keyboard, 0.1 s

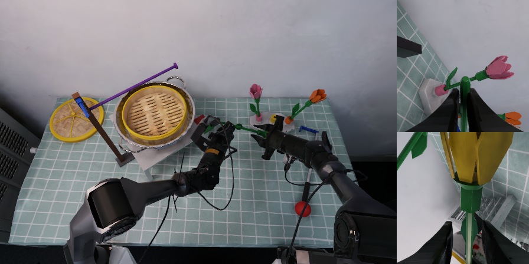R 194 688 395, -52 57 64, -27 60 -75, 25. L 93 664 405, 37 25 89, 38 -92 10, 7. Camera 849, 0 87 50, 100 0 0

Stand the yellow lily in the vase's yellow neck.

R> a1 f1 w2 L> x7
